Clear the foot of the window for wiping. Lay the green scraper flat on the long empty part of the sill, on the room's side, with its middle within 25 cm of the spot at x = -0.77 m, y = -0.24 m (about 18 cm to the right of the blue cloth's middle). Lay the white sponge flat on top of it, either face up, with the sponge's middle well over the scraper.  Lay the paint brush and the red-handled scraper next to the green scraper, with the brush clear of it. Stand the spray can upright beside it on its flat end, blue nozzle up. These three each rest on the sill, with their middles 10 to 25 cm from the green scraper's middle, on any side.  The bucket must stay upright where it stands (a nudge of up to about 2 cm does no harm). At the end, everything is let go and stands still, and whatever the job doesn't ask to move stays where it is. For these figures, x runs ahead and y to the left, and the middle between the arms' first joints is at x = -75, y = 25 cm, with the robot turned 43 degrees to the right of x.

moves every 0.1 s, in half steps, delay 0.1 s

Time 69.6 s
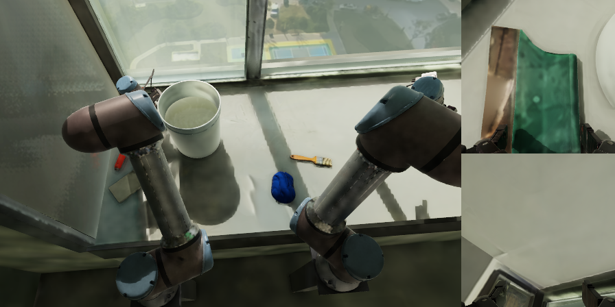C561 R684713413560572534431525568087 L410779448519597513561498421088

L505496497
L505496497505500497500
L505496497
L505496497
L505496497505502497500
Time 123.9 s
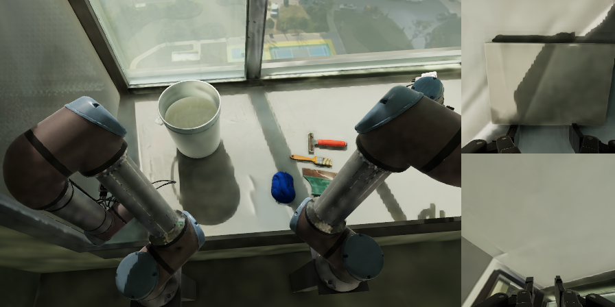C561 R684713413560572534431525568027 L389781353482598511451501413061

L518500478493474488500
L517500479495476486500
L517500481495478486500
L514498483497480489500
L511498488496484491500
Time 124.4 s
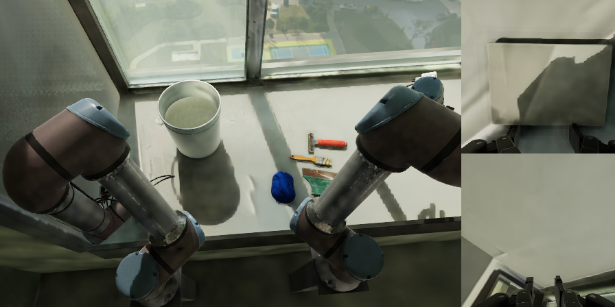C561 R684713413560572534431525568027 L392781349487599506461500408061

L511498490498486491500
L511498490498486491500
L510500492498486491500
L510500492498488493500
L508500492498488493500
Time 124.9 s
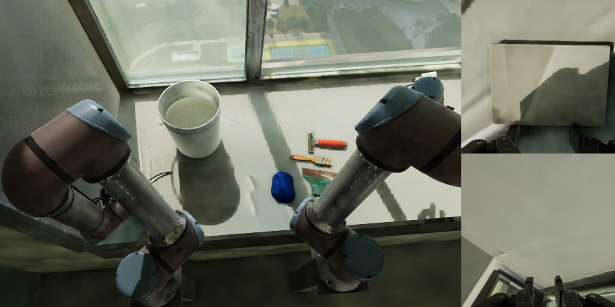C561 R684713413560572534431525568027 L394781347492600503469500405061

L508498494498490493500
L508498494498490493500
L505498495499492496500
L505498495499492496500
L505498497499492496500
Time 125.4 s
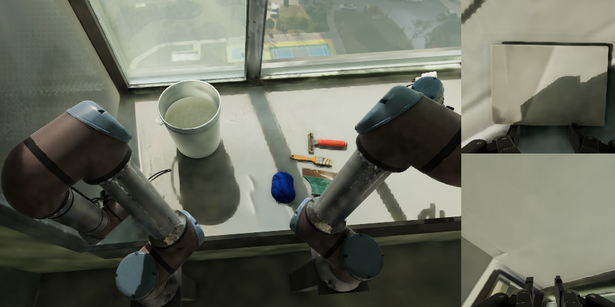C561 R684713413560572534431525568027 L395781346495600501474500403061

L505498495499494496500
L505500495499494496500
L505500497499494496500
L505500497499492496500
L505498497499492496500
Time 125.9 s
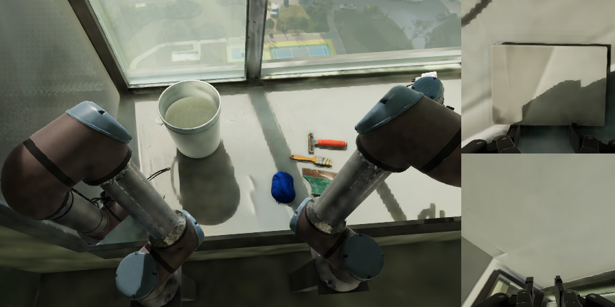C561 R684713413560572534431525568027 L396782345497600501477500403061

L505498497499492496500
L505498495499492496500
L505498495499492496500
L503498497501494496500
hold
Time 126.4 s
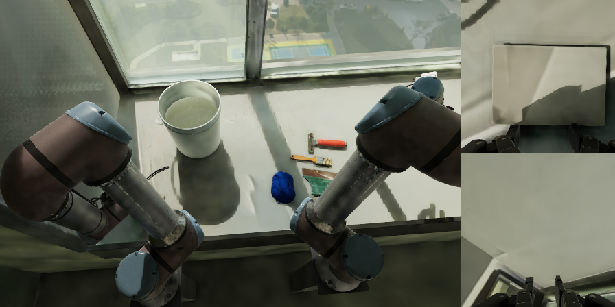C561 R684713413560572534431525568027 L397782345499600500481500402061

hold
hold
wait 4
R486504507500498500500
R444514526496488501500
R379530551491474502500
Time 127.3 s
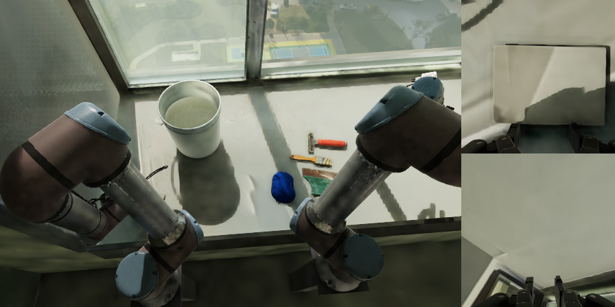C561 R683713413560572535431525568027 L397781345500600500483500402061

R301550573485456501500
R220570587481438502500
R261560570484448500500
R207570561480436499500
R279552539485452501500
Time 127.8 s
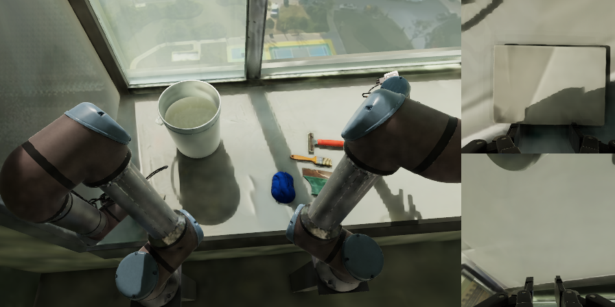C561 R651721424550576542417529547027 L397781345500600500482500402061

R218566526480438499500
R283552513484452498500
R215566495480436497500
R278550490484450498500
R216564464481436495500
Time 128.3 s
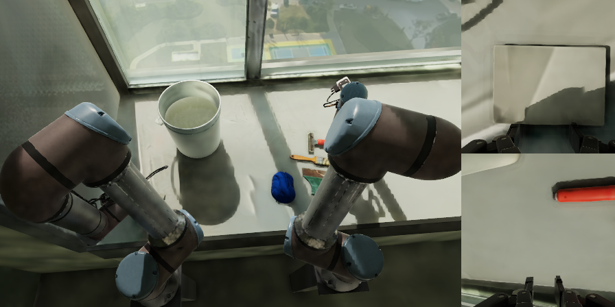C561 R613730427537580548407532518027 L397781345500600500482500402061

R282548466484450496500
R230560435481436493500
R295544444487450495500
R256554412483438492500
R236560383482430491500
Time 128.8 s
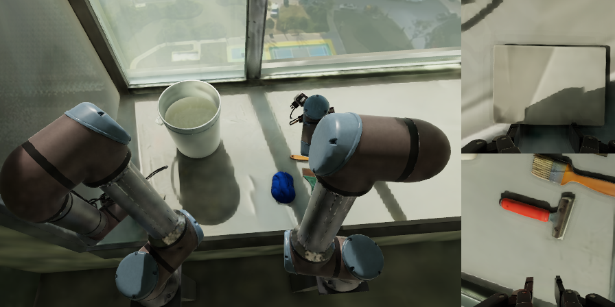C561 R577738420525583549407535488027 L397781345500600500482500402061

R286550399485442492500
R285552378483438492500
R305548372486440490500
R325544373486444490500
R361534392489454493500
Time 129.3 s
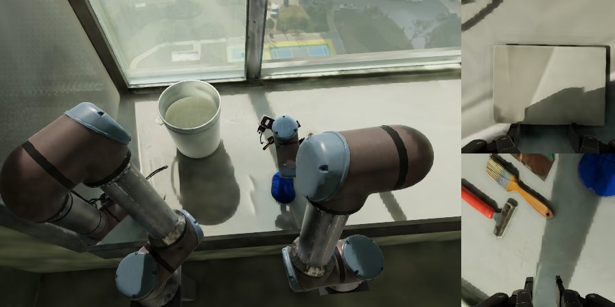C561 R546746405514586548416536459027 L397781345500600500482500402061

R407522424493470494500
R447512454497482497500
R473506475498490500500
R488502489
R495500495
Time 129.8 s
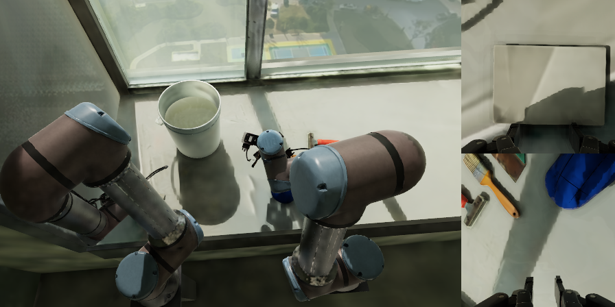C561 R533749394508588547425536445027 L397781345500600500482500402061

R497500497
hold
hold
R494500501500498498500
R479502501500490498500
R452506503501476496500
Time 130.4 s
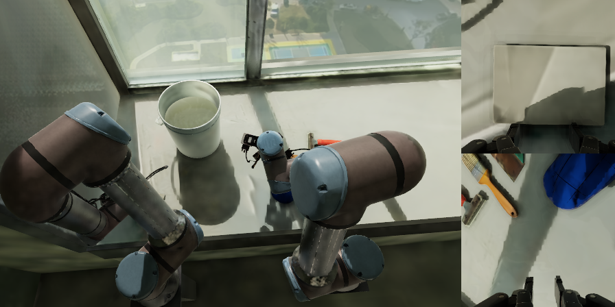C561 R531749393507588547426536443027 L397781345500600500482500402061

R421512504499460496500
R385520501499442494500
R351526497500426492500
R320530487502410490500
R294536475505396489500
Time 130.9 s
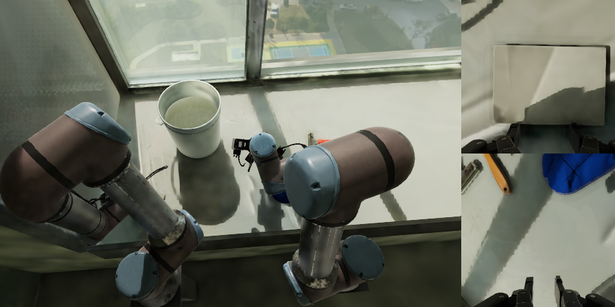C561 R519751393499588548442538428027 L397781345500600500482500402061

R271540459507386487500
R256544439512376486500
R246546420515370487500
R303538432513400491500
R302540415514398491500
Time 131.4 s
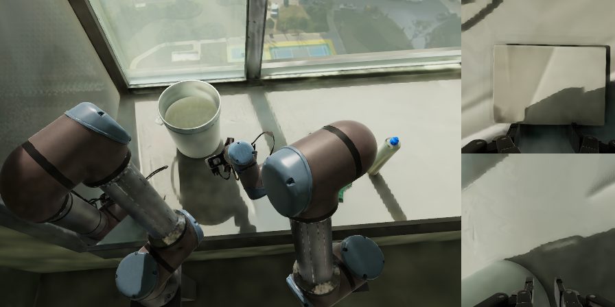C561 R481757386474587543500544410027 L397781345500600500482500402061

R300542400518394492500
R287546376522386493500
R282550357526378494500
R333540383521406497500
R341540375523408497500
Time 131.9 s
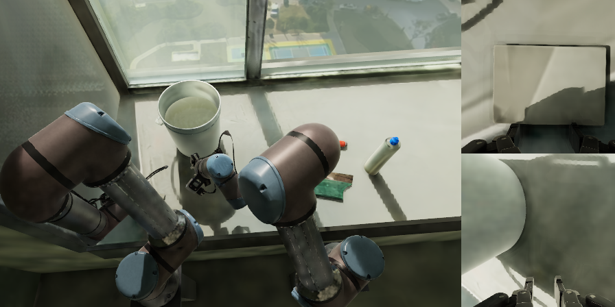C561 R451763369456584531549552430027 L397781345500600500482500402061

R353538370525412500500
R356540362525410500500
R366540358524414502500
R384536369524422504500
R406532387520436503500
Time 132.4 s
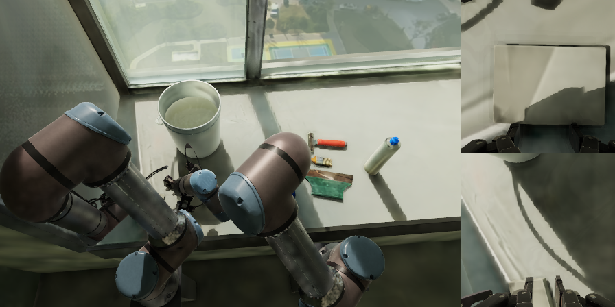C561 R429769349444581519573559465027 L397781345500600500482500402061

R432524416516454504500
R457518446510470502500
R476512470506484501500
R487508485502492500500
R493506494
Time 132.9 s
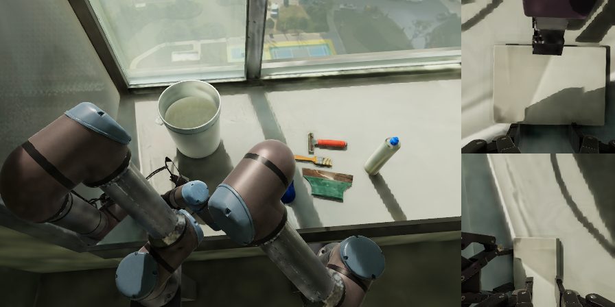C561 R421771339440579512577562484027 L397781345500600500482500402061

R497504497
R498504500
R500504500
R502504500
hold
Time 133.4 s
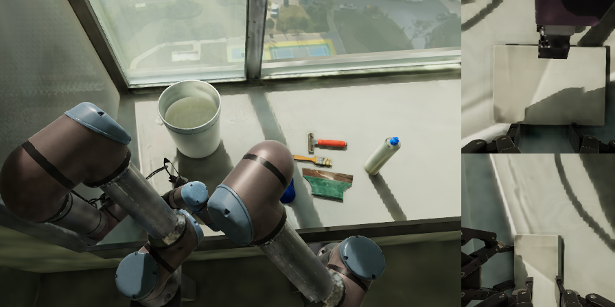C561 R421771339439579512577562485027 L397781345500600500482500402061

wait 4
R501510502500492500500
R501518502500484500500
R500528500500484500500
R500532502500486500500
R498530501500492500500
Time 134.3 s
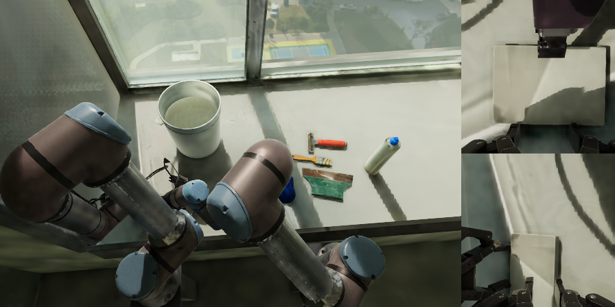C561 R421774339439579509578561488027 L397781345500600500482500402061

R498526501
R494518501
R489510502
R485504503
R483502502
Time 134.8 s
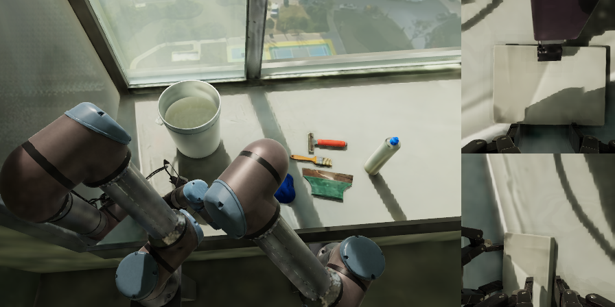C561 R420777339439579507578561490027 L397781345500600500482500402061

R481500502
R481500502
R479500501
R479500501
R484500500
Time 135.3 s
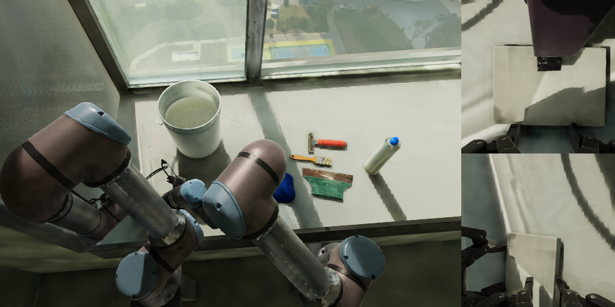C561 R418777340439579507578561490027 L397781345500600500482500402061

R488500499
R492492500 L500494500
R494484499 L502486500
R494472499 L502476500
R496462499 L502468500
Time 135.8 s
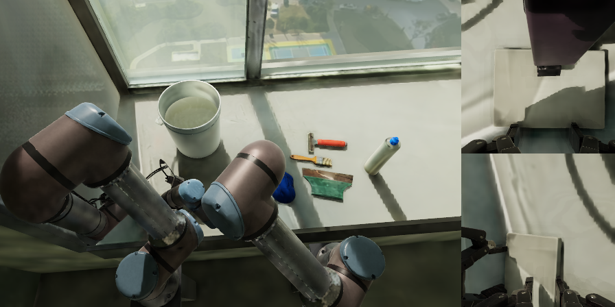C561 R417777340440579507579561489028 L397780345500600500482500402061

R496456499 L502464500
R496456499 L502464500
R496464499 L502474500
R496474499 L502482500
R496482499 L502490500
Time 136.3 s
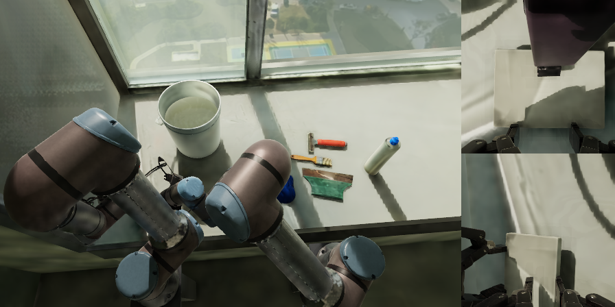C561 R417772340440579507579561490028 L397776345500600500482500402061

R496488499 L502496500
R496490499
R496492499
R496492499
R496492499
R496492499
R496492499
R496492499
R496492499
R496492499
R496492499
R496492499
R504488499 L510494500
R513482499 L518488500
R522476501 L529482501
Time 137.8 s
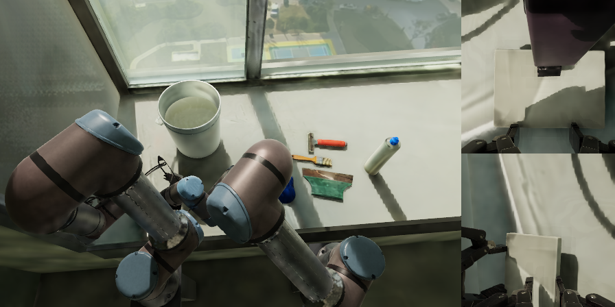C561 R417771340440579507579561489028 L397775345500600500482500402061

R530472503 L536478503
R534468504 L541476502
R536466505 L543476502
R538466503 L545476503
R538466503501498502500 L545476503
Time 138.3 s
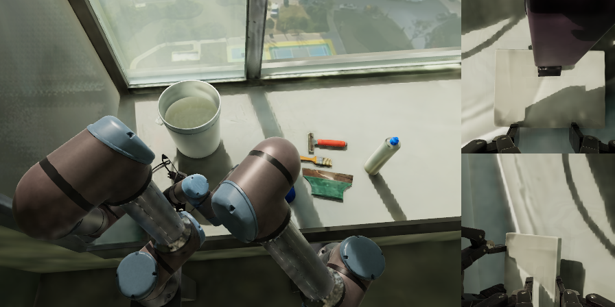C561 R422769340440579507579561489028 L402771345500600500482500402061

R538466503 L545474503498498500500
R538466503 L545474503
R540468504502496500500 L545476503
R540470506 L545478503
R540470506 L547478503500498500500
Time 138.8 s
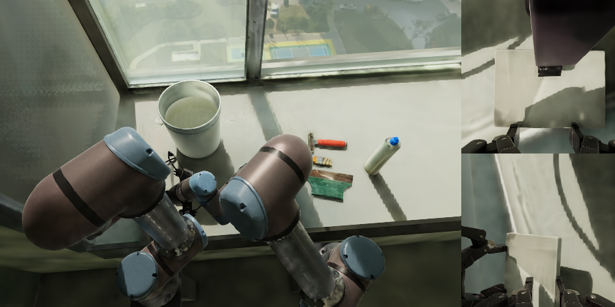C561 R429764341439579507579561490028 L409767346500600500483500401061

R540472504 L547480503
R542474504500496502500 L549482504500496500500
R544478505 L549484502
R544478505500494502500 L549486502500496500500
R544480506500494502500 L549486502500496500500
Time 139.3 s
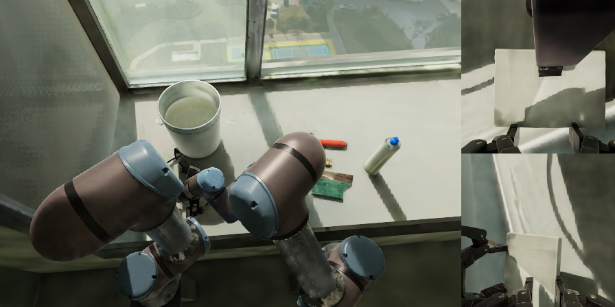C561 R436761342439579506579561491028 L415764346500600500485500401061

R544484506502494500500 L549490502500494498500
R546486507502494500500 L551494502500494498500
R546490507502492500500 L551496502500494498500
R546490507501492502500 L550498504500494500500
R546492507500492502500 L550498504500492500500
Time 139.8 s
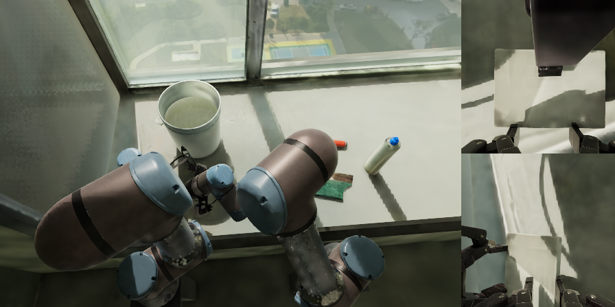C561 R442760343439579504579561494028 L422763347500600500487500401061

R546492507500492502500 L550498504500492500500
R546492507500492502500 L551498502500492500500
R546492507500492500500 L551498502500492500500
R546492507502492500500 L551500502500492500500
R545494509502492500500 L551500502500492498500
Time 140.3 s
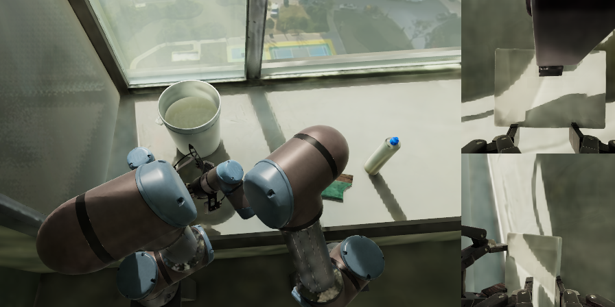C561 R450759344439579502579561497028 L430763347499600500492500400061

R545494509501490502500 L551500502500492498500
R545494509500490502500 L550500504500492498500
R547494509500490502500 L550500504500490498500
R547494511500488502500 L550500504500490500500
R547496511500488500500 L550502504498488500500
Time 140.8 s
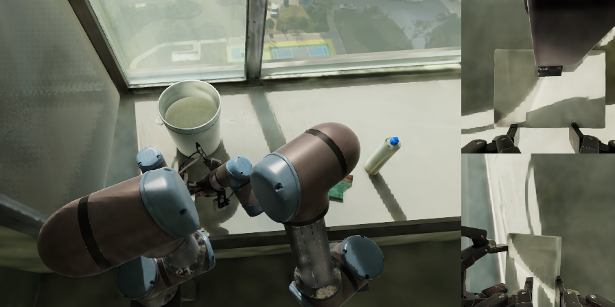C561 R457759345439579499579561501028 L437763348500600500496500400061

R545496511502488500500 L550502504498488500500
R545496511502486500500 L550502504498488500500
R545496511502486500500 L549500504500488500500
R545494511500486502500 L550500504500488500500
R545494511500486502500 L550500504500488500500
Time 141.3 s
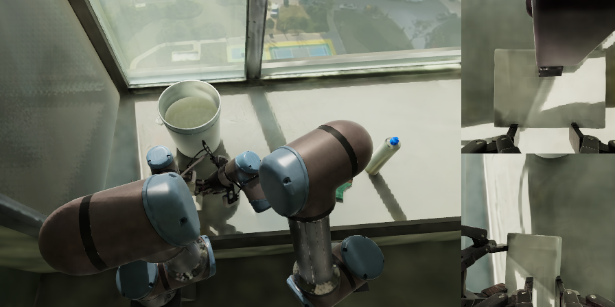C561 R465759347439579495579561506028 L444763348500600500503500400061

R545494511500486502500 L550500504500486500500
R544494513501486502500 L550500504500486500500
R544494513501484502500 L550500504500484498500
R544496513501484502500 L550500504500484498500
R544496513500484500500 L550500504500484498500
